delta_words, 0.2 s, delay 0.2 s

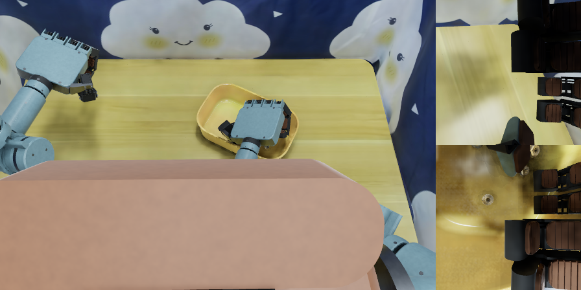R 125 834 459, 32 95 -4, -64 18 -75, 19, tips -71 -79 102, -72 -106 108, -50 -118 108, -14 -82 63, 5 -92 52. L -292 679 497, -15 99 2, -10 -4 99, 21, tips -72 82 101, -70 109 105, -48 122 106, -12 82 60, 8 91 52. Camera 846, 1 90 44, 100 -1 0

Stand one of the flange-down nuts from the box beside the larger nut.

R down 2 tipaway 0 open 2t500500500i500500500m500500500r500500500l500500500 L right 0 open 1t500500500i500500500m500500500r500500501l500500500
